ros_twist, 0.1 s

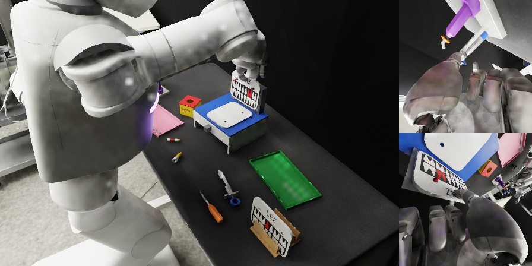R 572 35 214, -2 19 -98, -100 -10 0, 6, tips -44 -87 191, -43 -98 190, -30 -74 98, -9 -79 96, 11 -86 85. L 314 486 104, 90 13 -42, -15 99 -2, 30, tips -51 75 197, -49 114 197, -25 80 101, -5 81 94, 14 86 83. Camera -126 -782 819, 40 66 -63, 86 -52 0

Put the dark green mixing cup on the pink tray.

right_twist: {linear: {x: 0.000, y: 0.000, z: 0.000}, angular: {x: 0.00, y: 0.00, z: 0.00}}
right_gripper: {position: 0.000}
right_thumb: {thumb_x: 0.000, thumb_y: 0.000, thumb_z: 0.000}
right_index: {index_x: 0.000, index_y: 0.000, index_z: 0.000}
right_middle: {middle_x: 0.000, middle_y: 0.000, middle_z: 0.000}
right_ring: {ring_x: 0.000, ring_y: 0.000, ring_z: 0.000}
right_little: {little_x: 0.000, little_y: 0.000, little_z: 0.000}
left_twist: {linear: {x: 0.000, y: 0.000, z: 0.000}, angular: {x: 0.00, y: 0.00, z: 0.00}}
left_gripper: {position: 0.032}
left_thumb: {thumb_x: 0.000, thumb_y: 0.000, thumb_z: 0.000}
left_index: {index_x: 0.000, index_y: 0.000, index_z: 0.000}
left_middle: {middle_x: 0.000, middle_y: 0.000, middle_z: 0.000}
left_ring: {ring_x: 0.000, ring_y: 0.000, ring_z: 0.000}
left_little: {little_x: 0.000, little_y: 0.000, little_z: 0.000}
